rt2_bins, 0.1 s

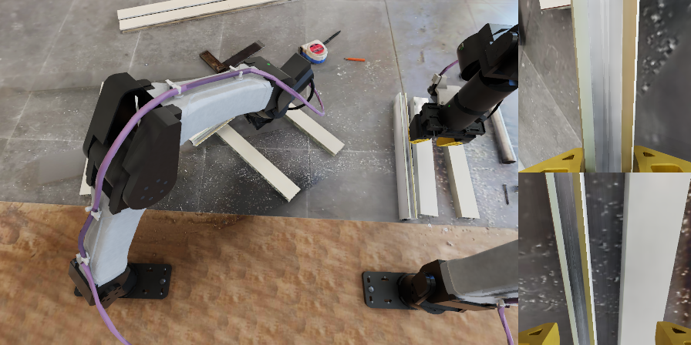R 324 -367 92, -4 -7 -100, -13 -99 8, 44. L 437 65 56, 53 40 -75, -55 -51 -66, 18. Camera 61 7 573, 34 3 -94, 3 -100 -2

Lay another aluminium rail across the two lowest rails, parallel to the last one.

0 128 128 128 128 128 127 132 128 128 128 128 128 128 255
